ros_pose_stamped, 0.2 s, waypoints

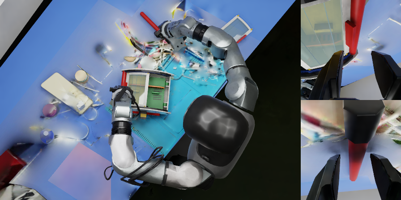R 373 -284 14, 48 -8 -87, 26 96 6, 35. L 345 8 110, 34 -37 -87, 88 46 15, 34. Camera 130 154 1206, 10 -15 -98, -84 -55 0
right_pose: {position: {x: 0.3729, y: -0.2843, z: 0.0139}, orientation: {x: 0.136, y: 0.958, z: -0.006, w: 0.252}}
right_gripper: {position: 0.0354}
left_pose: {position: {x: 0.3448, y: 0.0084, z: 0.1102}, orientation: {x: 0.515, y: 0.817, z: -0.067, w: 0.251}}
left_gripper: {position: 0.0340}

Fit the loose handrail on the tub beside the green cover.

right_pose: {position: {x: 0.3726, y: -0.2841, z: 0.0134}, orientation: {x: 0.134, y: 0.959, z: -0.006, w: 0.251}}
right_gripper: {position: 0.0357}
left_pose: {position: {x: 0.3451, y: 0.0086, z: 0.1101}, orientation: {x: 0.516, y: 0.816, z: -0.065, w: 0.251}}
left_gripper: {position: 0.0346}
